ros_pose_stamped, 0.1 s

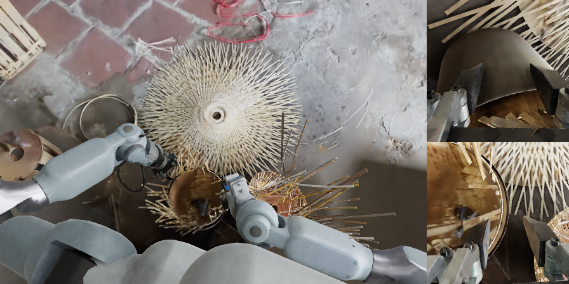R 282 82 214, 31 30 -90, 69 -72 0, 37. L 290 273 127, 5 -39 -92, 83 -50 26, 49. Camera 96 63 1187, 31 13 -94, 37 -93 0
right_pose: {position: {x: 0.2823, y: 0.0825, z: 0.2143}, orientation: {x: -0.905, y: -0.363, z: -0.205, w: 0.082}}
right_gripper: {position: 0.0365}
left_pose: {position: {x: 0.2899, y: 0.2727, z: 0.1273}, orientation: {x: 0.863, y: 0.464, z: -0.070, w: 0.188}}
left_gripper: {position: 0.0489}

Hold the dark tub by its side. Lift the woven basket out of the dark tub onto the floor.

right_pose: {position: {x: 0.2823, y: 0.0885, z: 0.2119}, orientation: {x: -0.901, y: -0.375, z: -0.202, w: 0.081}}
right_gripper: {position: 0.0357}
left_pose: {position: {x: 0.2892, y: 0.2718, z: 0.1207}, orientation: {x: 0.862, y: 0.466, z: -0.068, w: 0.187}}
left_gripper: {position: 0.0501}
